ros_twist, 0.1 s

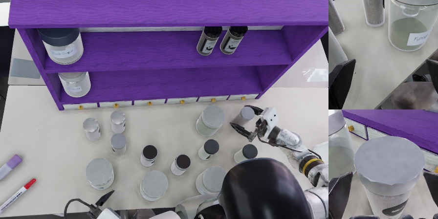R 317 -199 46, 69 62 -36, 67 -74 -1, 81. L 83 194 44, 67 -64 -39, -70 -72 -2, 81. Camera 13 201 859, 38 -17 -91, -12 -98 13

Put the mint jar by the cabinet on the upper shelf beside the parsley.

right_twist: {linear: {x: -0.016, y: 0.008, z: -0.009}, angular: {x: 0.26, y: -0.28, z: 0.14}}
right_gripper: {position: 0.081}
left_twist: {linear: {x: -0.005, y: -0.061, z: 0.043}, angular: {x: -0.23, y: -0.25, z: 0.05}}
left_gripper: {position: 0.081}
